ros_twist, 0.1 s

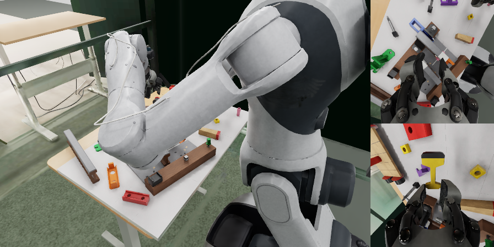R 347 -228 95, 41 -7 -91, -90 17 -41, 25. L 415 67 260, 12 -55 -83, -88 -44 17, 24. Camera -114 660 698, 44 -67 -60, -83 -55 0

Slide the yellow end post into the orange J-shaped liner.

right_twist: {linear: {x: 0.003, y: 0.063, z: 0.050}, angular: {x: -0.20, y: -0.30, z: 0.50}}
right_gripper: {position: 0.000}
left_twist: {linear: {x: 0.013, y: -0.145, z: 0.027}, angular: {x: -0.09, y: 0.04, z: -0.55}}
left_gripper: {position: 0.023}
